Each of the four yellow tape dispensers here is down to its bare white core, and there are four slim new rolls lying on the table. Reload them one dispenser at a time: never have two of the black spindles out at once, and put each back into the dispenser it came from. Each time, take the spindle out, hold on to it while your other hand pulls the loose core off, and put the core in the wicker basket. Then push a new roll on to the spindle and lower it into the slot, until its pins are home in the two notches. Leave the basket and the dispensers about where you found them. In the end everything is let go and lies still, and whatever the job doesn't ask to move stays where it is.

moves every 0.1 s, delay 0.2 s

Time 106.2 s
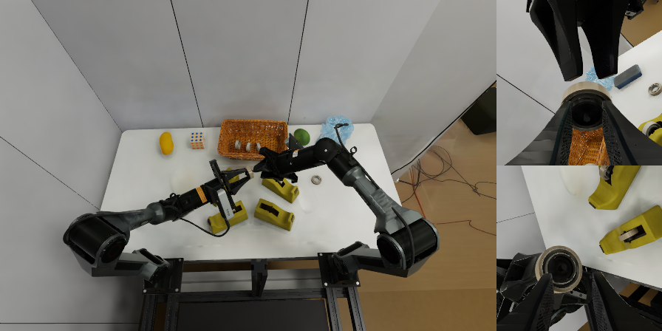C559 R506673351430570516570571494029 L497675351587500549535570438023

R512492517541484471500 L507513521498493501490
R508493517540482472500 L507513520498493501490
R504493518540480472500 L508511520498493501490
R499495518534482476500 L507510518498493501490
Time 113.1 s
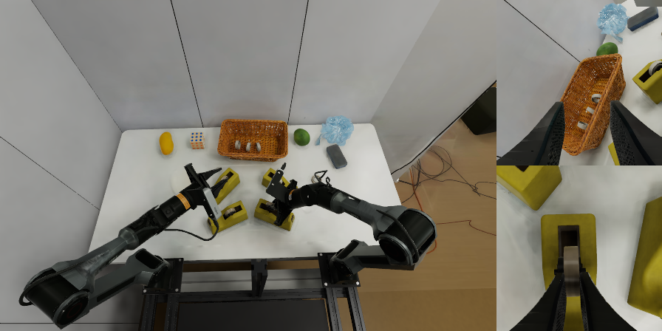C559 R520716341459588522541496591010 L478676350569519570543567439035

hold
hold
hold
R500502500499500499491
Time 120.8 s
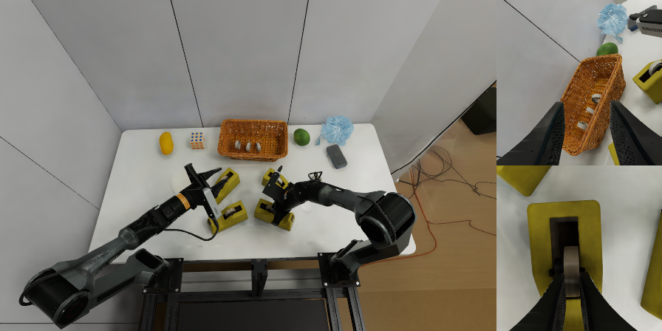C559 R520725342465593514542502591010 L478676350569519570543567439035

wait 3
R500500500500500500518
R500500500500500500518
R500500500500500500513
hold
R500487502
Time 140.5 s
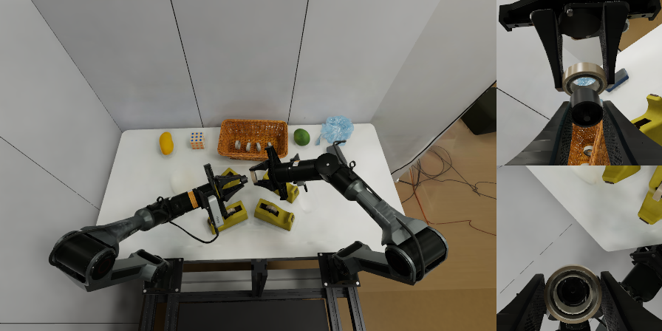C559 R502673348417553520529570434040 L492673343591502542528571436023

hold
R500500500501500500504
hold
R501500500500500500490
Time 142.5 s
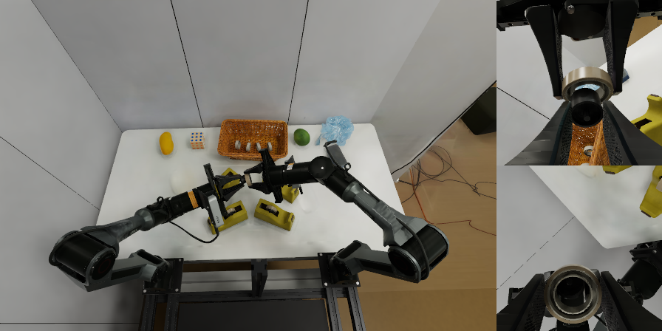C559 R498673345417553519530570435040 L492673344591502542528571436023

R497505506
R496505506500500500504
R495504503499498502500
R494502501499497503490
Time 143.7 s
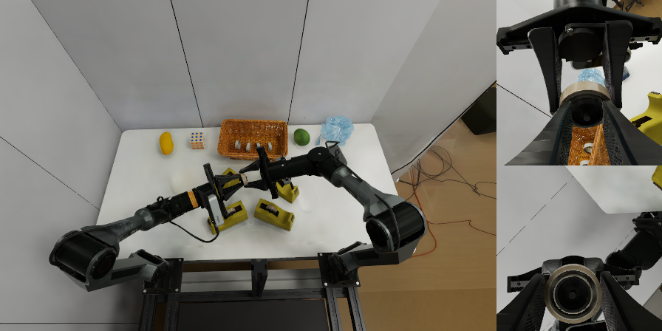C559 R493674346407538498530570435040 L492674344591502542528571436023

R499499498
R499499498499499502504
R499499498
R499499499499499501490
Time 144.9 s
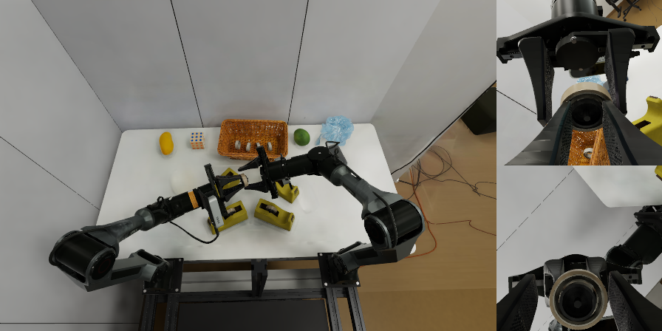C559 R493674346407536496529570435053 L493673343591502541527572436023

R528496509515505491500 L503504510498496500490
R530496514526500481500 L506507515498494500490
R528497515535494473474 L507510520498493500490
R525498516539491469474 L506512522498492501490
R522498515540489469487 L506512522498492501490
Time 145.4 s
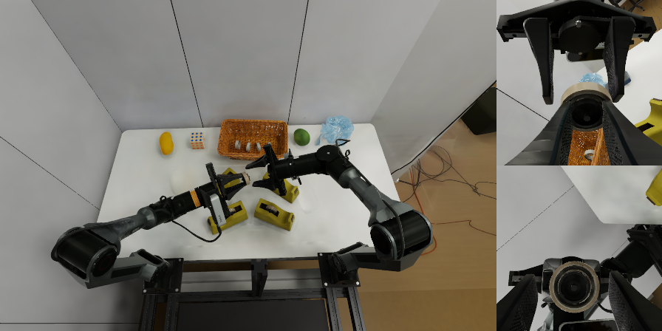C559 R501672349412548505540578451041 L495673346590501543530571436023

R518497513540487468500 L507512521498492501490
R516496514541486469500 L507512521498492501490
R515494515541485469500 L507513521498492501490
R513493515541484470500 L507513521498492501490
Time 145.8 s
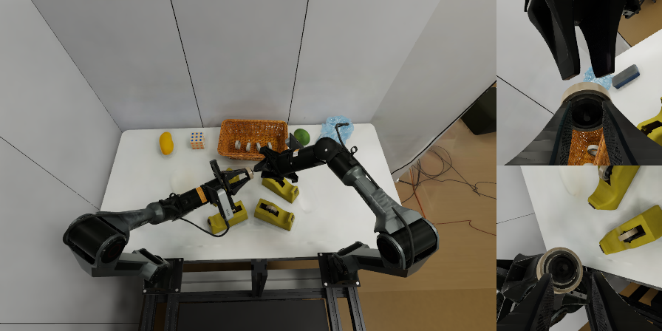C559 R506672352431570517570571494028 L497676351587501549535569437023

R512492516541483471500 L507513520498493501490
R508492516541481471500 L507512520499493501490
R504493517540480472500 L507511520499493501490
R498495517534481476500 L506509518499493501490
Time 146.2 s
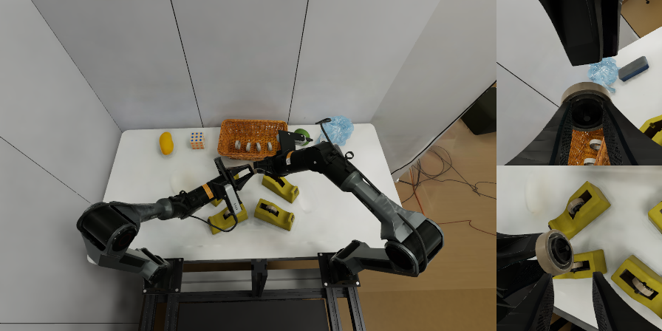C559 R509673354450579535585539535028 L500679357583502555539568438023

R495499516527484480500 L506508517499493501490
R495500512517490487500 L503507512499495501490
R497501508510494493500 L500507507499497501490
R499499506505498498500 L499507504
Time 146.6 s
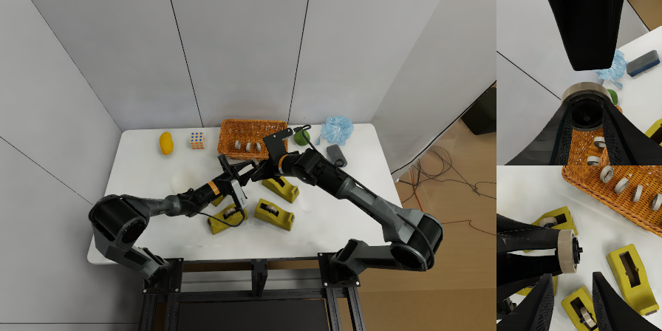C559 R508673358460577550581505558028 L502680362580502560543567440023

R499498504504499500500 L499506503
R498497504504499500500 L499506503
R498497504504499500500 L499505503
R499497503 L499504502
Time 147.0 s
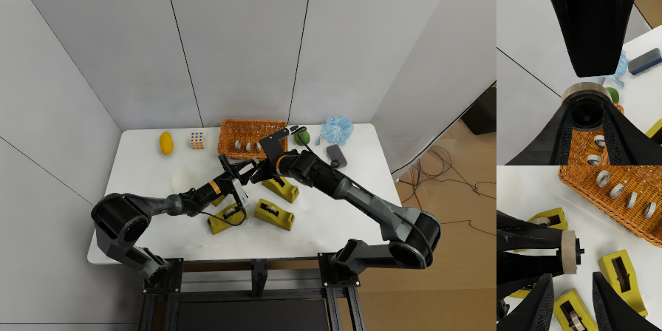C559 R508674358461577551581501559028 L502681362580502560543567440023

R499499502 L499502501
hold
hold
hold
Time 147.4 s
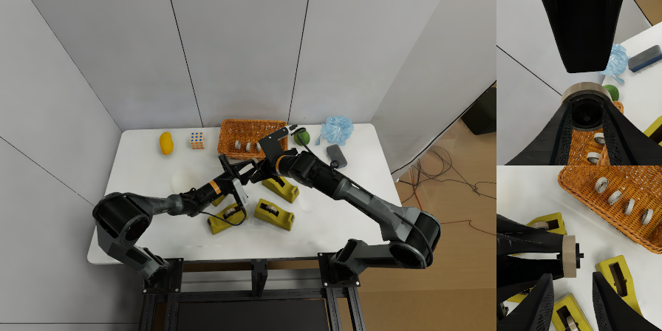C559 R508673359461575553580500560028 L502681363579503561544567440023

R497506503
R494512507
R493515509
R493514509
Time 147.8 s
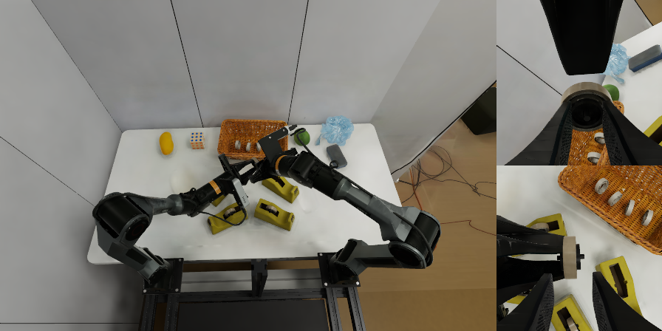C559 R507675360460575553580500560028 L502681363579503561544567440023

R496508506
R499503504
R501501503
R501500502
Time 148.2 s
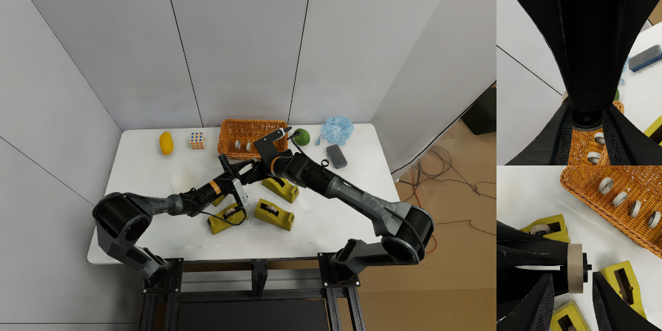C559 R505678361460575552579500561028 L502681363579503561544567440023

R501500502
R502500502
R502500502
hold
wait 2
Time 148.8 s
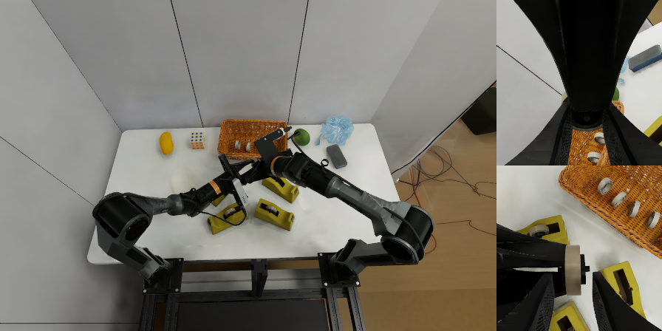C559 R505678362460575553580500560028 L502681363579503561544567440023

hold
R499500500499500500471
R499500500500500500471
R499500500500500500487
R500499500500500501491
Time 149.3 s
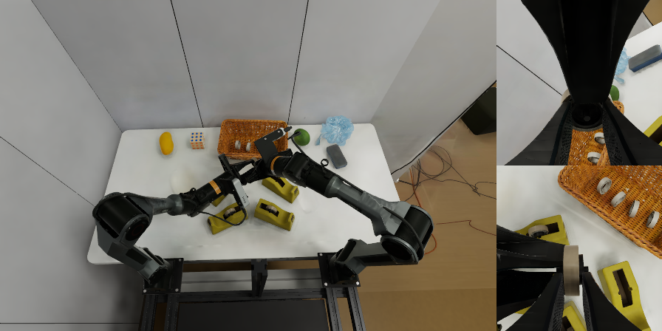C559 R505678362461575553580500560010 L502681363579503561544567440023

R500499500500500501491
R500500500500500500491
R499499499
hold
L500500500500500500524
L500501500500500500524
L500501500500500501518
hold
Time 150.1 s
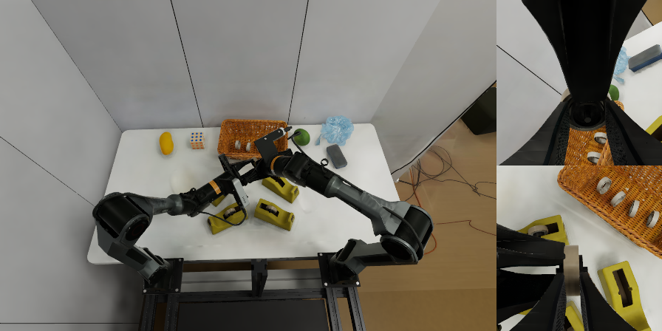C559 R505678362461575553580500560010 L502681363579503561544567440044

R507500505 L489500493500499501500
R513501509499499500491 L478500485
R523509515497496499491 L461499482499493501500
R530516518496493498491 L449496483498488501500
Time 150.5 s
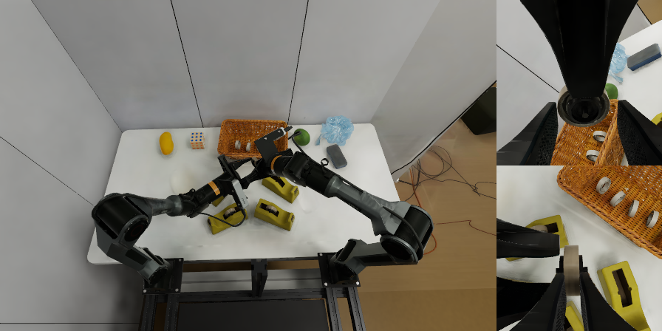C559 R507679363461576552580500560010 L500682360579504561543567440045

R533532515494489495491 L441493495498483502500
R533547512492486492491 L437494508496479503500
R531559509490484491491 L437494517495477504500
R529563507490483490491 L437495519494476504500
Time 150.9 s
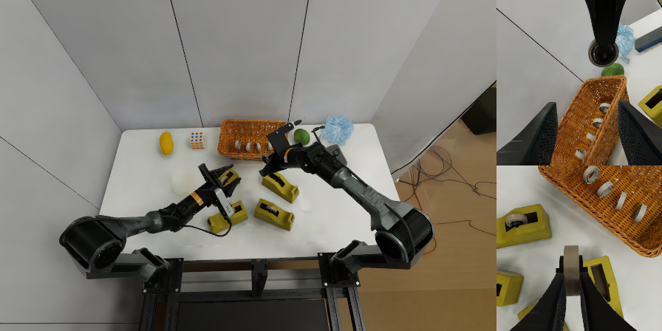C559 R518686369460581544574500567010 L482680356568507573551567446045

R523562504491485491491 L437495520494476504500
R517560501492487492491 L437496520494476504500
R510550499495492495491 L438495519494478504500
R506540500498496498491 L438493520495480503500
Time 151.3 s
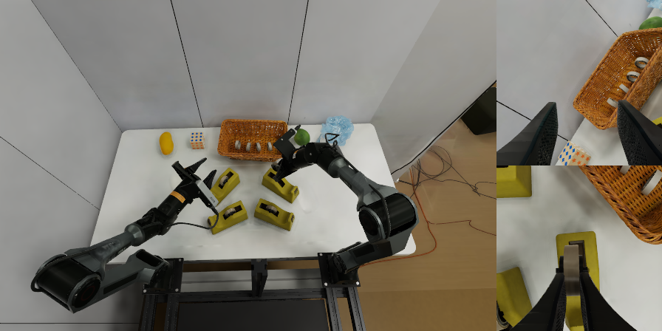C559 R526706372463589528562501578010 L461678361546514588561566457045

R503524500 L446491517497485502500
R502512500 L456491514498490502500
R501505499 L475493508500495501500
R501503499 L488494504
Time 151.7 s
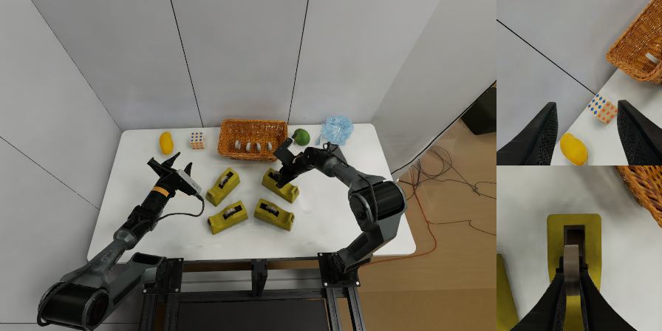C559 R527716372464590526559500581010 L442677367526520594567566467045

R502503498 L496494502
R501503498 L498493502
R501502499 L499493502
L499493502
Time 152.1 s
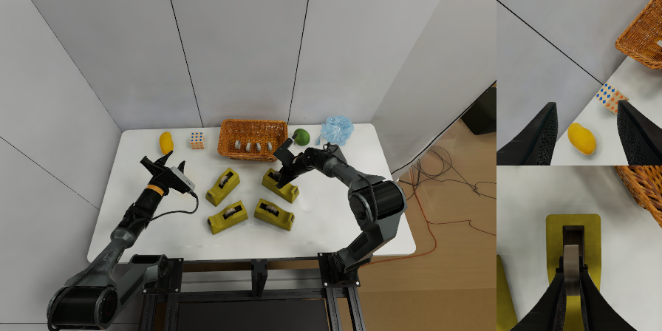C559 R527716372464590526559501581010 L439678367525521595567566467045

L499494501
L499496501
L500497500
hold
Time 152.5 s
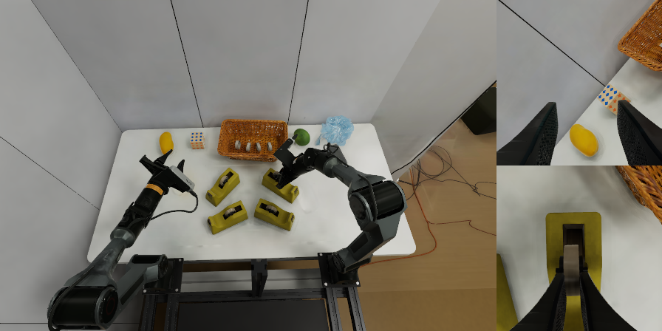C559 R527716372464590526559501581010 L439676368524520595568566468045

hold
hold
hold
hold
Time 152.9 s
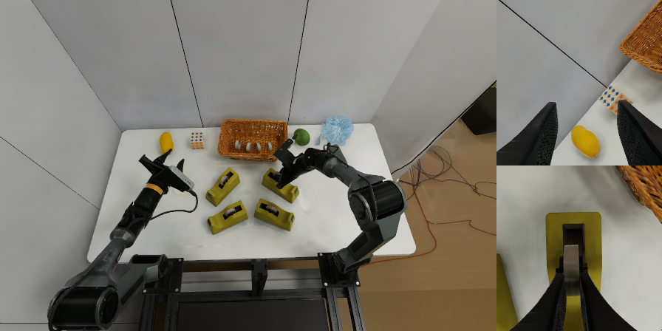C559 R527716372464590526559501581010 L439676368525519595568567469045

R500502500
R501505500499501499491
R501506500
R501506500
R500504500
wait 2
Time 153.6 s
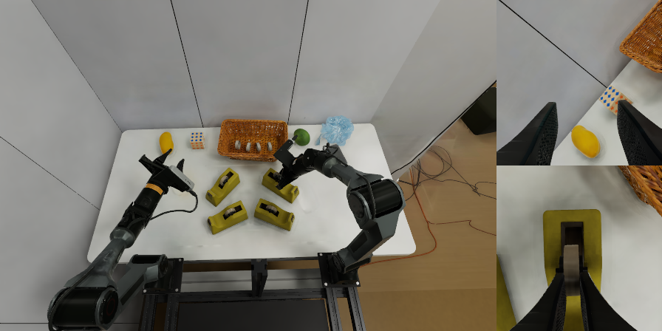C559 R528718372465590525560501580010 L439676368525519595568567469045

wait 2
R500502500498500499490
R500504500
R500504500
R500503500499499499490
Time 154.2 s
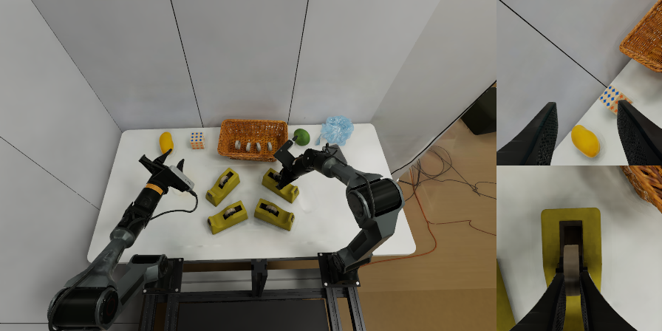C559 R528719372465590524561502579010 L439676368524520595568567469045

R500502501
R499503501499499499490
R499504502498499499490
R499505502
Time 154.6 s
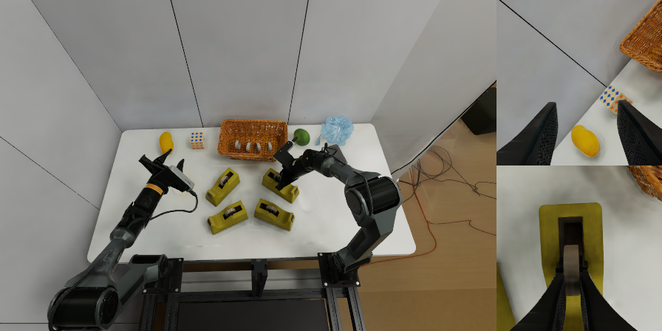C559 R528721372466591523561503579010 L439676368524520595568567469045

R499505502498499499490
R499506501
R499506501498499499490
R498506502498499499490
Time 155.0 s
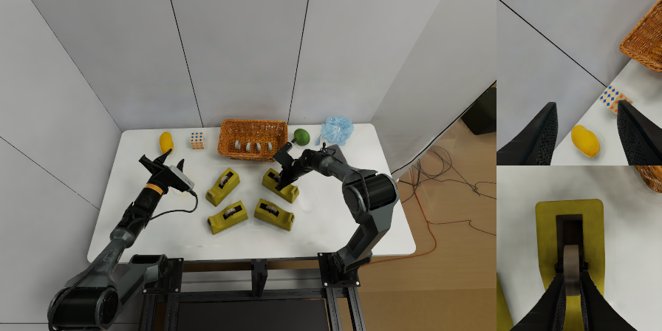C559 R528724372467592521561504579010 L439676368524520595568567469045

R499506501
R499503501
hold
hold
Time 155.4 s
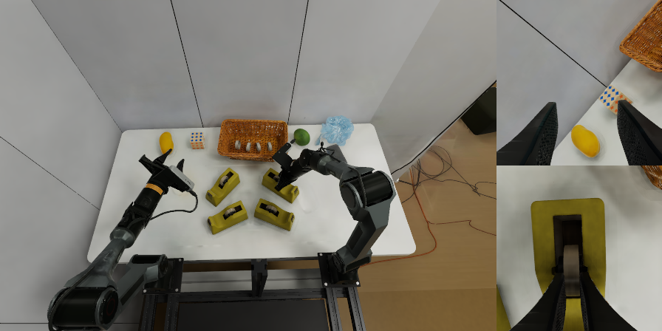C559 R528725372467592519561505579010 L439676368524520595568567469045

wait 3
R500501500499499500518
R500500500499499500518
R500500499499499500513
R500499499
R500482499
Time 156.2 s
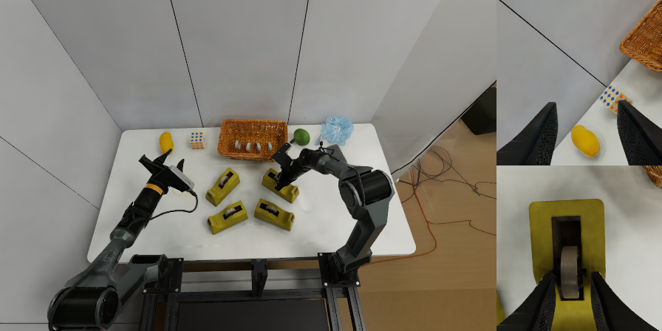C559 R528726372468593518561506579027 L439676368524520595568567469045

R500468499
R514452491
R528444482
R536453477
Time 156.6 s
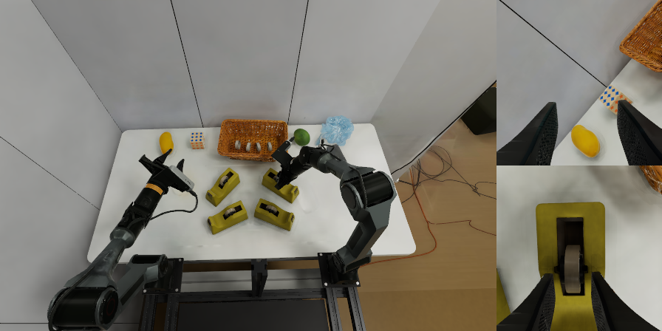C559 R528719372467593518559506580027 L439676368524520595568567469045

R536466476
R523483483
R512493490
R504497495
